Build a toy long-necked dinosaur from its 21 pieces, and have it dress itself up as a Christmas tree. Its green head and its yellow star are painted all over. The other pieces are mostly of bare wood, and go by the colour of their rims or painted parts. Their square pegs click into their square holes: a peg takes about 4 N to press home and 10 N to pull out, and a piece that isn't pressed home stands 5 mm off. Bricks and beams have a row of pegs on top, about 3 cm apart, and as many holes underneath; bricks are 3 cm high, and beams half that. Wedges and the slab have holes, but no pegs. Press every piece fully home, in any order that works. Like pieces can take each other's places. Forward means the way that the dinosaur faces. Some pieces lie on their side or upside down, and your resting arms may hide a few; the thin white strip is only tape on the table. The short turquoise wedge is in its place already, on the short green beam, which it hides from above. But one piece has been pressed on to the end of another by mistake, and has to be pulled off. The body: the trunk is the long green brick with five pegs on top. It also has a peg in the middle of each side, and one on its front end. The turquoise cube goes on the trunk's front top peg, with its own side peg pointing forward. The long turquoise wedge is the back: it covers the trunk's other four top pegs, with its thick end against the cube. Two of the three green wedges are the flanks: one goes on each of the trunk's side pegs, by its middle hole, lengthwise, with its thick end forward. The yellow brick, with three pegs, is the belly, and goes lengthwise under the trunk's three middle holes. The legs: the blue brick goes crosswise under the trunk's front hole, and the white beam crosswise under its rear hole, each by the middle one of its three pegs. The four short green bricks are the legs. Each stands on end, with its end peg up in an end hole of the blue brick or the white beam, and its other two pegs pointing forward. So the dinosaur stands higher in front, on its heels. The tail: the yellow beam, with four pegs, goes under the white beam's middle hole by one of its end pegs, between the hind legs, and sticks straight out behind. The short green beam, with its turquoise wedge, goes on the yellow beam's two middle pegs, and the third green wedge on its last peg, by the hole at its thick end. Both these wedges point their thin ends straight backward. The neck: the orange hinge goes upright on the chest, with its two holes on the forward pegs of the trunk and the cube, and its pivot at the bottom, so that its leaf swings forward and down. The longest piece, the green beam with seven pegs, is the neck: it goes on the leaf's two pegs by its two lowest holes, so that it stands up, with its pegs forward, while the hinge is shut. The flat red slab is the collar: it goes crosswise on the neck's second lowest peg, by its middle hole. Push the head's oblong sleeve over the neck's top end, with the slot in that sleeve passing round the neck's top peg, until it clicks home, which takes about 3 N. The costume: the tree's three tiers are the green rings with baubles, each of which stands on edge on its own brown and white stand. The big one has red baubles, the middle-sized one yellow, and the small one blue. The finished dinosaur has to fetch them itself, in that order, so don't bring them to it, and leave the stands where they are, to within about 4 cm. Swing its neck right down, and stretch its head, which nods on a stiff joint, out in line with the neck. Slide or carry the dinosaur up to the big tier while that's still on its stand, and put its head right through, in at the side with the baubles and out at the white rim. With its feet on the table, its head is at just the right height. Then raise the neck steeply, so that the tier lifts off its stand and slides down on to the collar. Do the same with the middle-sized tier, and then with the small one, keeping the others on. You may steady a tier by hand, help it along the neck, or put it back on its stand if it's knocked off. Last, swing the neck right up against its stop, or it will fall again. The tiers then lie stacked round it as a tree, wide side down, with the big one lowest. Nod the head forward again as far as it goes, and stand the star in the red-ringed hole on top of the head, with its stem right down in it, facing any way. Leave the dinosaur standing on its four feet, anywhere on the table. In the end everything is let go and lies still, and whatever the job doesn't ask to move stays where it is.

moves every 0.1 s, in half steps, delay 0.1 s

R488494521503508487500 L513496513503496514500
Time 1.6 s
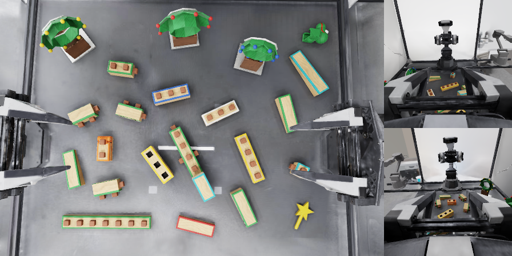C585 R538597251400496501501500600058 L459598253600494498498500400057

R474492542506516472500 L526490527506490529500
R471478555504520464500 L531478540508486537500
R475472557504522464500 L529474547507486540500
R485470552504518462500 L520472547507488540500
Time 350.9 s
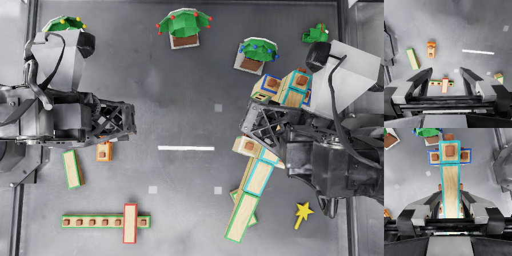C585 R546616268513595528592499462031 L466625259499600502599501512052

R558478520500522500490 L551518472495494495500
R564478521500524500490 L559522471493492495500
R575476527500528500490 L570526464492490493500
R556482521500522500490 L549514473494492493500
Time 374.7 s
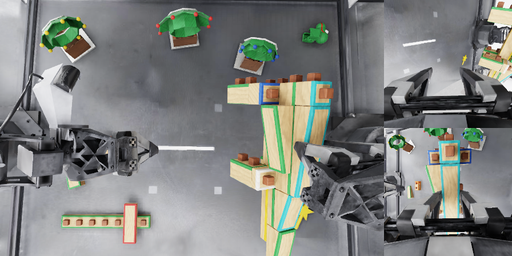C585 R541594256464582546593536508031 L482619251563577507578437500052

L452556478505494523500
L453558480505494523500
L444564479506492527500
L433572476507490531500
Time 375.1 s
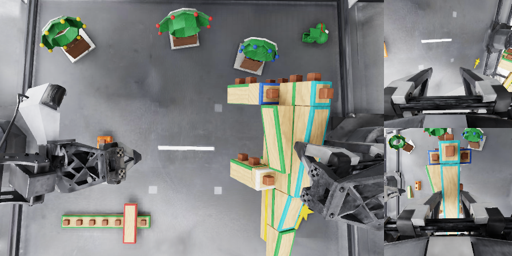C585 R541594256464582546593536508031 L472627247552585512585448506052

L451556482507494523500
L451556482507494523500
L441562482506490527500
L432570478507490531500
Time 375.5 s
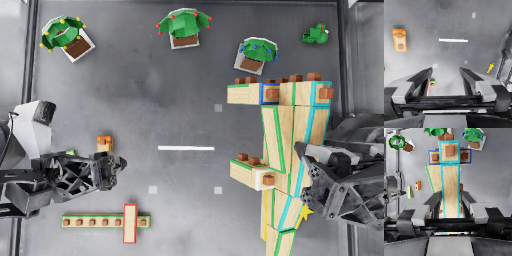C585 R541594256464582546593536508031 L465633244543589515589456510052

L448558485508494525500
L450560484506494525500
L444568479504490528500
L435576473505490532500
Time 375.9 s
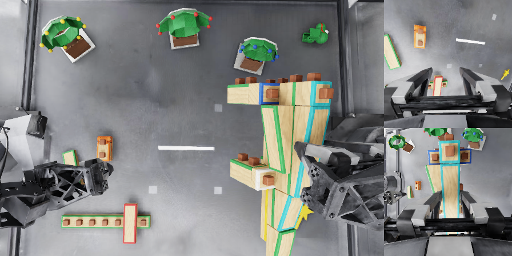C585 R541594256464582546593536508031 L455641240530594517593467517052

L448562479506494525500
L447560481506494525500
L439566483506490529500
L428576479507488533500
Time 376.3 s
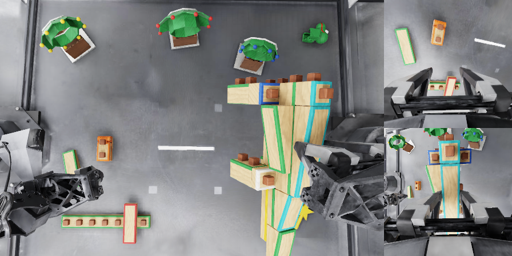C585 R541594256464582546593536508031 L447649236518597518595478523052

L444558488508494527500
L443556492509494525500
L438556495509492525500
L436556498510492527500
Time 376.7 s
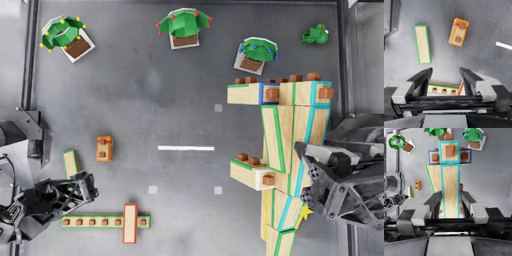C585 R541594256464582546593536508031 L439657233507598519595488528052

L449546499509494523500
L460544505510496516500
L465544510509498514500
L470542511509500512500
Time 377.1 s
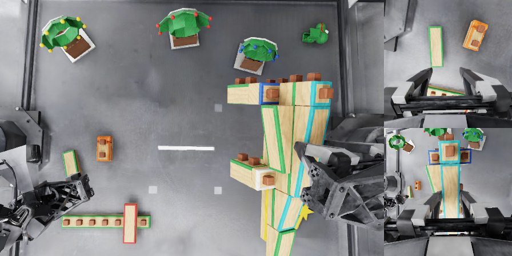C585 R541594256464582546593536508031 L434662232500598521595493531052

L473538510509500512500
L473534510509500512500
L473532510506500511500
L475532509506500511500
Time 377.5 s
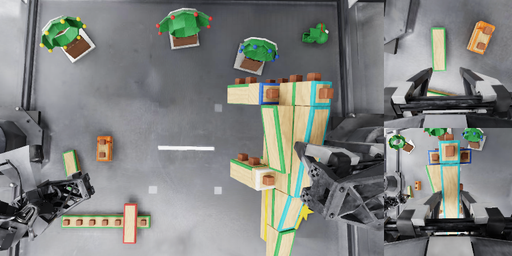C585 R541594256464582546593536508031 L433666233498598521595495531052

L473532510508500510500
L477528509508498510500
L477522509508500510500
L480518511508500510500
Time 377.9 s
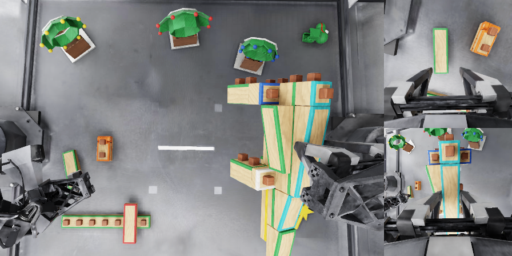C585 R541594256464582546593536508031 L432668233497598521595495532052

L481516508506502509500
L481516508506502509500
L479516509508500508500
L485512507506500507500
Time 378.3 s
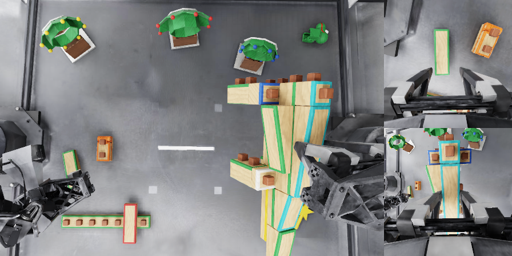C585 R541594256464582546593536508031 L431669233495597523595497532052

L491508504503502505500
L495504505
hold
hold
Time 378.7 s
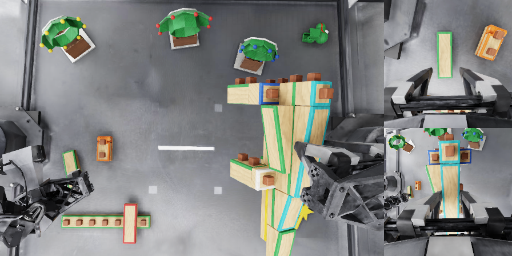C585 R541594256464582546593536508031 L429670234494597524595498532052

hold
hold
L500506500
L498514502
L497520505
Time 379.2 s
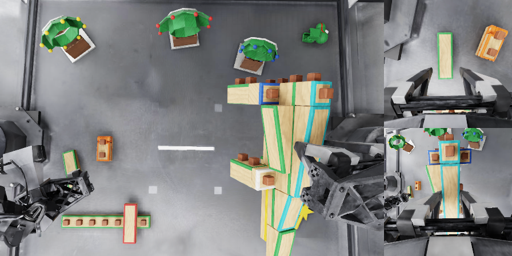C585 R541594256464582546593536508031 L429671234493597524595499531052

L499522504
L499520506
L501518506
L501514506
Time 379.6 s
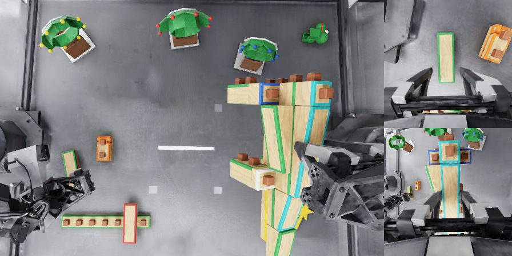C585 R541594256464582546593536508031 L429674234493597524595499531052

L501512506
L501514506
L501514504
L503508503
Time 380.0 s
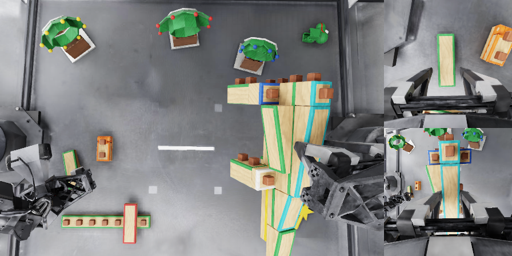C585 R541594256464582546593536508031 L428677235493597524595499530052

L503504503
hold
hold
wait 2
L500500502500498500460
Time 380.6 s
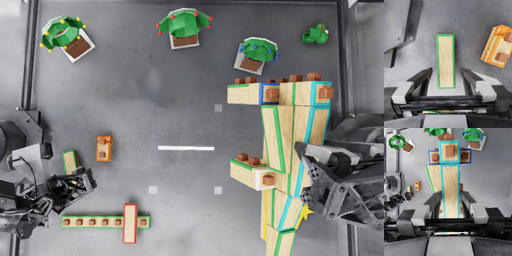C585 R541594256464582546593536508031 L428677235493597524595499531052

L500500500500498500460
L500500500500500500461
L500500500500500500470
L500500500500500500470
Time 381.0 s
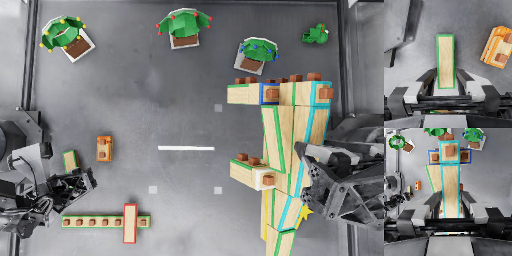C585 R541594256464582546593536508031 L429677235493597524595499531031

L500500500500500502470
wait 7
R476514493507486496490 L500470500
R450526488513470493490 L500440502
R437538483519464492490 L493422504
R437540485519466492490 L481420508499500494490
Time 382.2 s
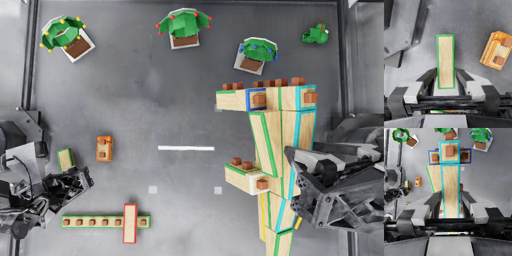C585 R535596254460580545591534523031 L426671237491596526595501532031

R453532490515474493490 L481436508
R453530490513474495490 L467450515495504505490
R449532491515472495490 L450458523491508514490
R453530492513474495490 L448468526491506516490
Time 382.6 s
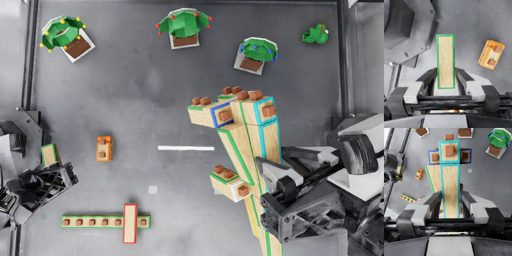C585 R526601251454578543586528542031 L420661240489597523595504530031

R449534491515472493490 L461474519484506522490
R440536489517466492490 L470476511478510529490
R431540484521462493490 L479476505470510531490
R429540485521460493490 L491474498465510526490
